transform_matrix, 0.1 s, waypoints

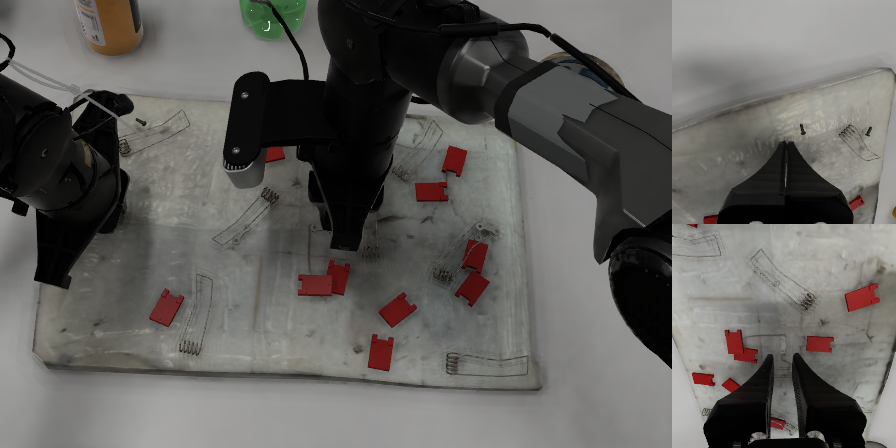R 340 -41 50, -8 7 -99, 99 -7 -8, 16. L 342 142 27, 26 -12 -96, 93 -23 28, 0. Camera -3 4 710, 44 -6 -89, 0 -100 7
right matrix: 0.072 0.995 -0.076 0.340 0.995 -0.067 0.068 -0.041 0.063 -0.080 -0.995 0.050; gripper: 0.016
left matrix: 0.250 0.934 0.255 0.342 0.967 -0.227 -0.117 0.142 -0.051 0.276 -0.960 0.027; gripper: 0.000

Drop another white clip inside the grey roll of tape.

right matrix: 0.083 0.994 -0.065 0.336 0.995 -0.079 0.067 -0.035 0.062 -0.071 -0.996 0.038
left matrix: 0.242 0.947 0.210 0.332 0.969 -0.224 -0.106 0.148 -0.054 0.229 -0.972 0.015
